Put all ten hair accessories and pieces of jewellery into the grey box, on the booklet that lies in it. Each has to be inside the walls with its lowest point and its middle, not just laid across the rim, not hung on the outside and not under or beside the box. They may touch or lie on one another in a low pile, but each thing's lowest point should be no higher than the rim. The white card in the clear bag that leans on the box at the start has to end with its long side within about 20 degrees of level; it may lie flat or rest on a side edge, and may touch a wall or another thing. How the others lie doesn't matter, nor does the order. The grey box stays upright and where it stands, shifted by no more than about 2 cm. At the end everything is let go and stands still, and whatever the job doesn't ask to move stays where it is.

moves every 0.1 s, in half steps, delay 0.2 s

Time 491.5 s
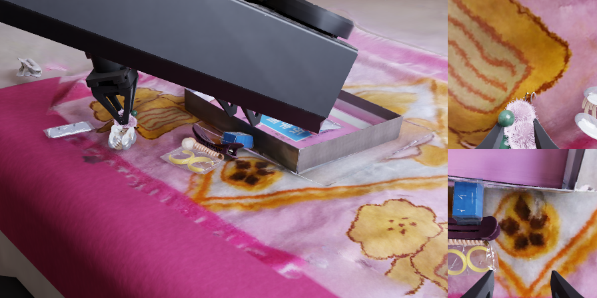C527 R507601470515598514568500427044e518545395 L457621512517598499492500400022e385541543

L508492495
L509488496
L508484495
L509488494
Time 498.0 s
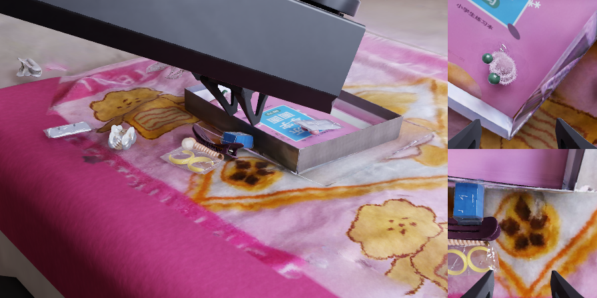C527 R507601470515598514568500427044e519540396 L489604528517599496464502407060e408532540

L442506500506540506500e464496513
L442504502506538506500e465496511
R500502519 L450504498505536503500
R501506538 L451504492505536503500
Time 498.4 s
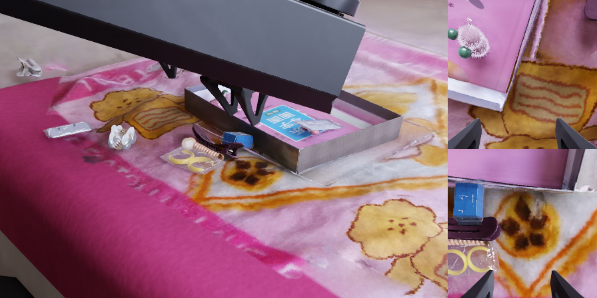C527 R507601470515598514568500427044e519541397 L479603526512599496438504422060e402529542

R499512563 L456506487504532505500
R491514584 L461506491504530505500
R490512585 L467504492503526502500
R498526576 L465506488505528503500
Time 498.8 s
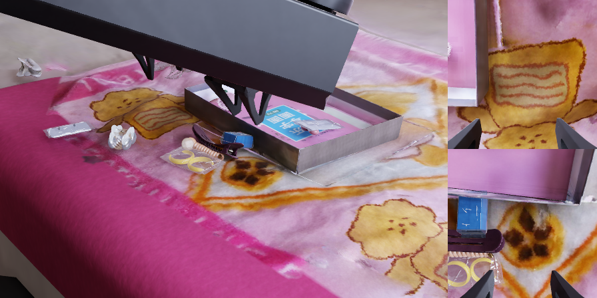C527 R508603478516598514569500427044e517541402 L473604522509599494420504440060e400528543

R500538573 L460506481504534505500
R496528549 L472504488502524504500
R487530522497502505500 L476504485502524504500
R490526508 L471504478502532504500
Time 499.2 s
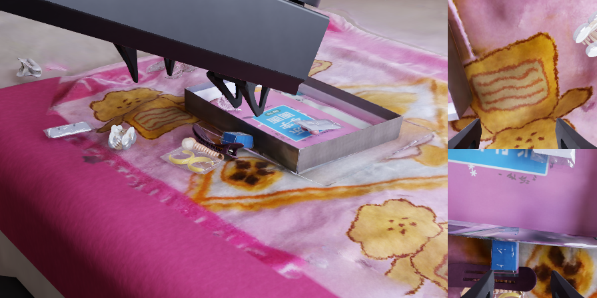C527 R509607490518597515568499427044e513543412 L468604517507599493410503457060e399528544

R490520508 L470506461502540504500
R482514510 L471506455502542504500
R481508512 L477506446501542503500e513518494
R481506512 L482508440499544502500e520522491
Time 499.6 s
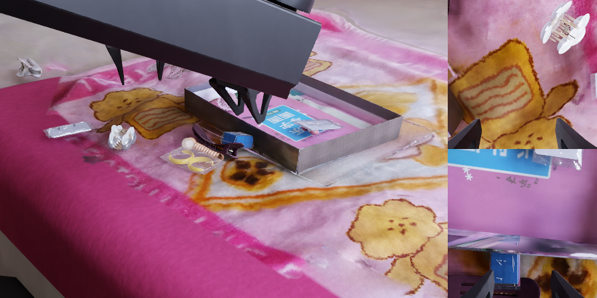C527 R510609490518597514568498427044e511544414 L463604512503600493402502480060e400528543

R482506510 L486510438496540502500
R482506510 L484514446498534503500
R486506508 L488512458499526502500
R493502503 L490514466497520501500
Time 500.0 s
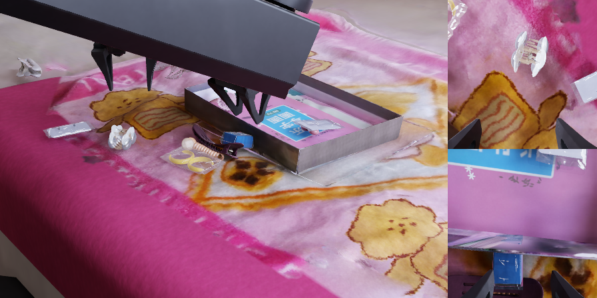C527 R509610491517598514568499427044e511545414 L460604503500600493400500508060e403530542

L493516473497516501500
L492518474497514501500e515506495
L494516480499512502500e515498495
L486514484502512504500
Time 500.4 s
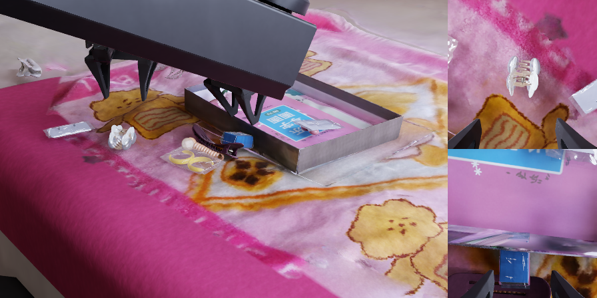C527 R508610491516598514569499427044e510545415 L460606497500600490402501519060e406532541

L495512490502508501500
L496518495
L494522494e509498496
L493518496e508494498
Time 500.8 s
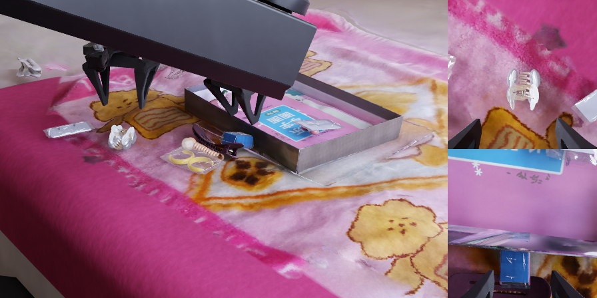C527 R508610491516598514568499427044e510545415 L459608495499600491403501523060e408532540

L488514500502506504500
hold
hold
hold
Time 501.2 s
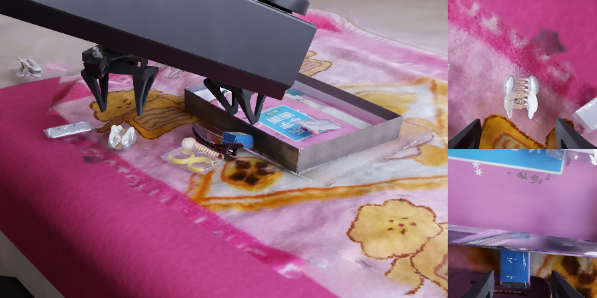C527 R508610491516598514568499427044e510545415 L458610495497600491403500524060e408532540

hold
hold
hold
hold
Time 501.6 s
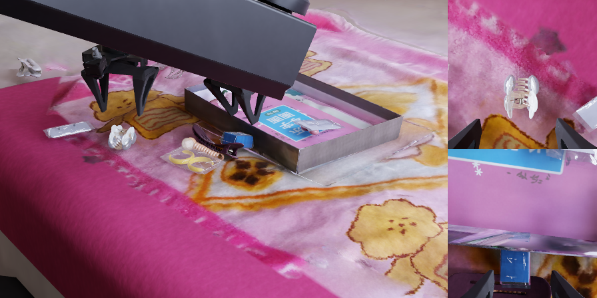C527 R508610491516598514568499427044e510545415 L458610495498600491403500524060e409532540

R495510504 L498514499
R490522505 L497528498500504500500
R486536503 L494540494
R491538499 L494544491e507520492
R499532497 L498538496e510508495
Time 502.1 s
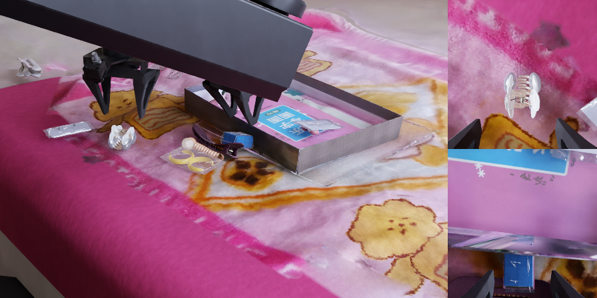C527 R506613492516598514569500427044e509547416 L458613495498600492404501528060e409533539

R504520498 L496526507
R501516498 L499520509
R498514499 L500520507
R498516499 L497522505
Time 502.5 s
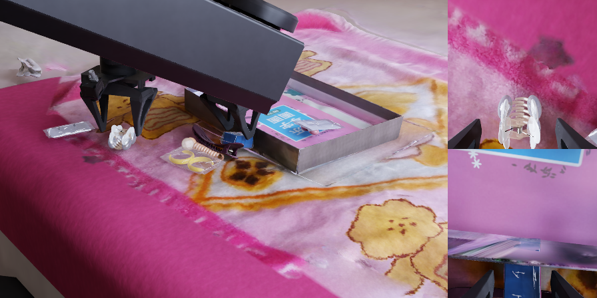C527 R506618492515598514568500427044e508550416 L458618494498600491404501528060e410536538

R498516499 L495526504
R501512498 L492524502e509500496
R501510498 L495520501e509496496
R500510500 L491518506
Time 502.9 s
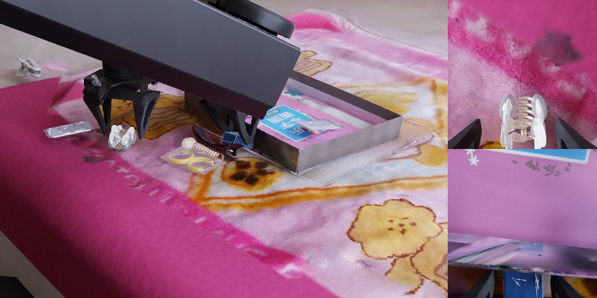C527 R506620492515598514568500427044e507551416 L458621493499600490404502527060e410537538

R500510500 L504508509
R498508499 L501508510
R501502498500502500495 L500506507502498501495
R501502498501502498495 L500506507502498501495
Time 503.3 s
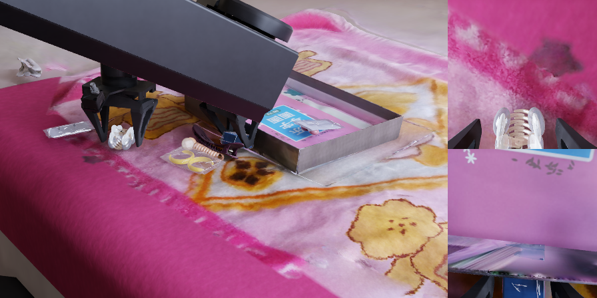C527 R506621492515598514568500427044e507552416 L457623493498600490404500528060e411537538

R500502500501500498490 L499506506502498501490
R498504499500498500490 L498508508502498501490
R498502499500498500490 L499508506501498503490
R499502497500500500490 L499506506501498503490
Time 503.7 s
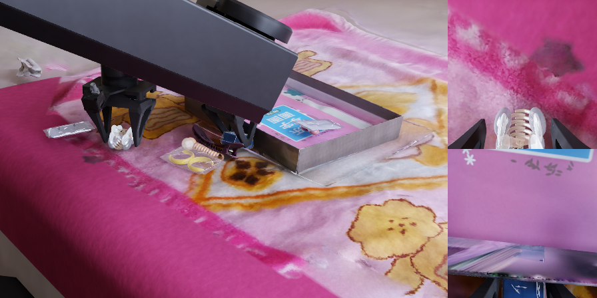C527 R506621492515598514568500426031e507552416 L458623493498600491404501528047e411537538

R501502498500500500495 L499506506501498503490
R501502498500500500495 L496506507501498503490
R501502498500500500495 L498506508502498501490
R501502498501500498505 L498506508502498501490
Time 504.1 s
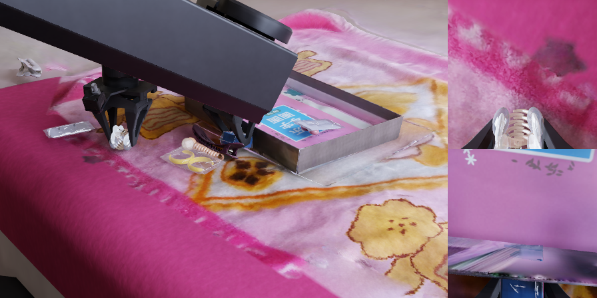C527 R506621492515598514568500427030e507552416 L458623493498600490404501528033e411537537

L496506507502498501490
L496506507502498501495
L496506507501498503495
L496506507501498503495
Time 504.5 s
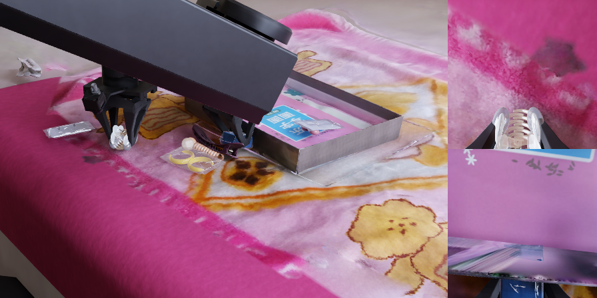C527 R506621492515598515568501426030e507552416 L458623493498600490404501528031e411537537

L498506508502498501505
R502502497 L498506508
R502502497 L498506508
R502486497 L498488508
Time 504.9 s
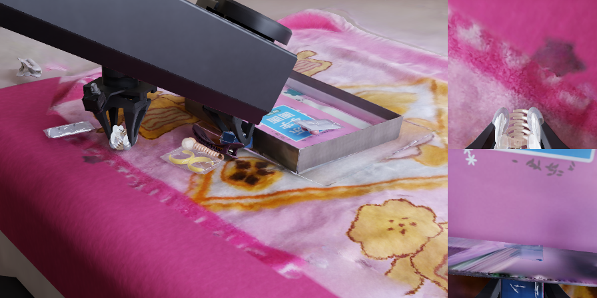C527 R506621492515598515568500426030e507552416 L458623493498600491404500528031e412536538

R502468497 L496470507
R504432500500490500500 L502430513500494500500
R519402504501480498500 L510404522501492498500
R542406504502476492500 L521418550504484493500
R542438497501476494500 L529448564504478493500
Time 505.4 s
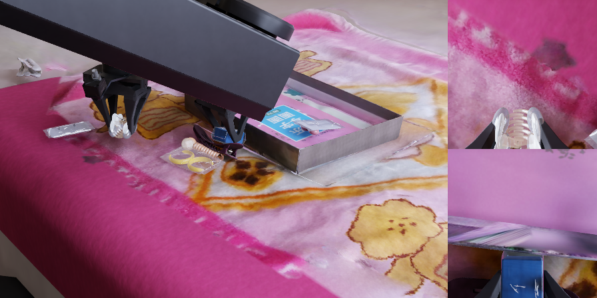C527 R505611493512598515574501433030e509548415 L460610495498600491403501525031e411530539

R528468489499476497500 L527466568503474495500
R521480489498486499500 L519480546500480496500
R526476492499486497500 L530484555501478494500
R527470498500478496500 L536494564500472493500e490488505
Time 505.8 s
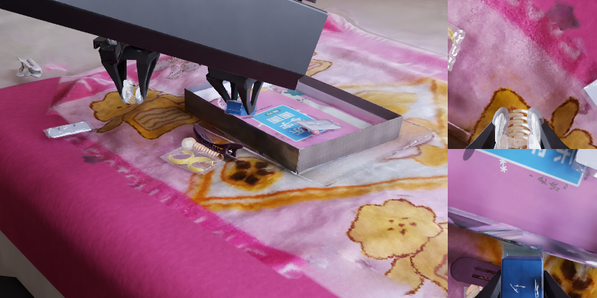C527 R508607492511598516582500443030e513541412 L464604503502600493401503516031e409524541

R536472491500478496500 L545494576503468490500
R541476490500480496500 L546492582505468491500
R540480492500478496500 L547498577502466492500
R537480492499478495500 L550498572501468491500
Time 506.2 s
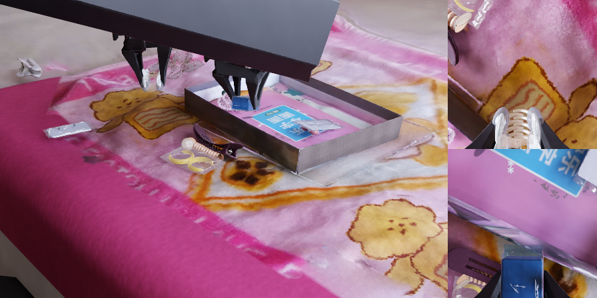C527 R509605492508598519591501459030e515538410 L471604512508600494400508500031e409522541

R546480490499482495500 L556496562500470488500
R548482490499480495500 L565496556500470488500
R548484490500482496500 L558498547499472490500
R548486490501482494500 L561498546498470492500
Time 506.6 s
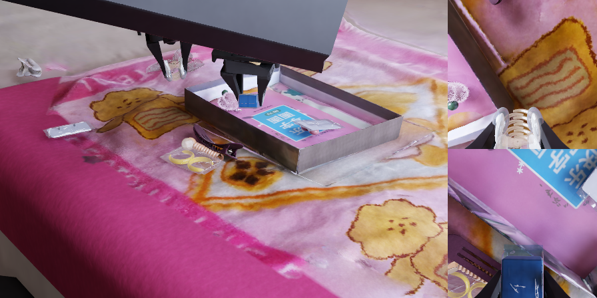C527 R511604492504598521598500479030e517535407 L481603524515599498403514481031e411522540

R548486490501480494500 L562498545496470491500
R547484491500482493500 L565498539495472490500e529520483
R552484492501482491500 L563502536495472490500e532524482
R550484491502480492500 L563514538495468490500
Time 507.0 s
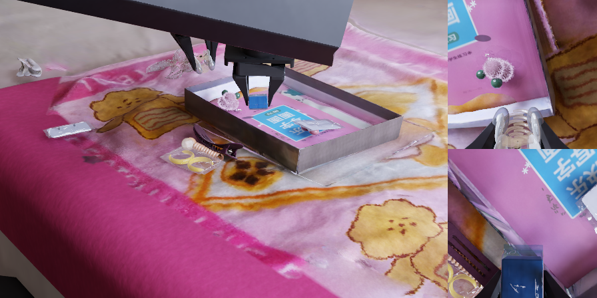C527 R514604491501598522600500496030e518533406 L494602532522598500409521464031e417523537

R551488489501482491500 L558520535495470492500
R556490489501478491500 L552534529495474492500
R556490492502472492500 L548550529495476492500
R552486492501488491500e503488495 L520546521497484498500
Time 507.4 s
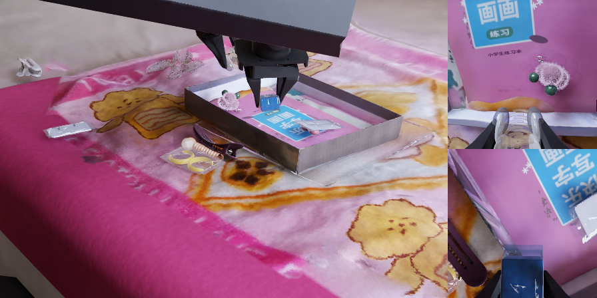C527 R517604490498597524599498517030e518531405 L507604537529596502418526449031e425527532

R551488493501488491500e502490497 L502542515499490502500
R539494498506472494500 L497540512
R551506493505470491500 L494542513499494502500
R554512493502472492500 L493544500
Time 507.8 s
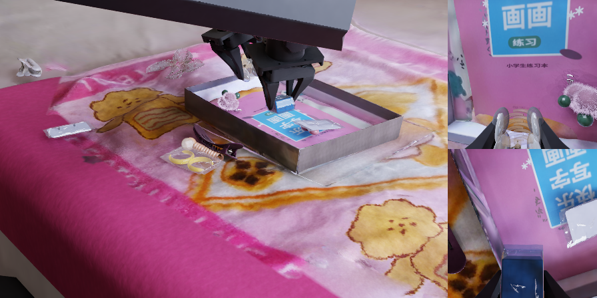C527 R523605489496596527593494536030e518529406 L511610540532595503422528444031e431530528

R548516499502476492500 L491534504
R539516509503480490500 L490526508
R525520508502488492500 L490518508501498503516
R520522505499494495500 L492516505501498503516
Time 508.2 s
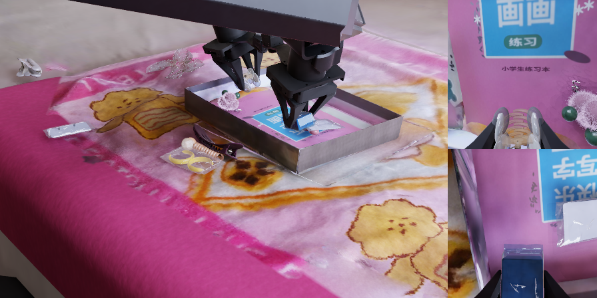C527 R529611487493596529584490554030e517530409 L511615540531595502422527443031e433532526

R512522503 L495512501501498503511
R509520505 L493512500
R502518501 L492496502
R503516499 L492478502
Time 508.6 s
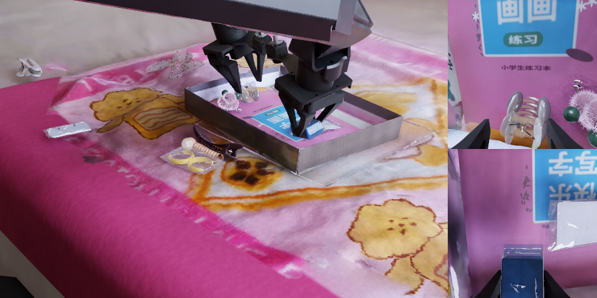C527 R532615488495595529582487556030e515530413 L511616540531595503422527443046e433532526

R502506501499500497516 L487452511495490497509
R502502504499500497516e499504502 L477432526491482495509
R498500503500500500512 L477440538494482494506
R497498505 L469460544494476494500e439506538
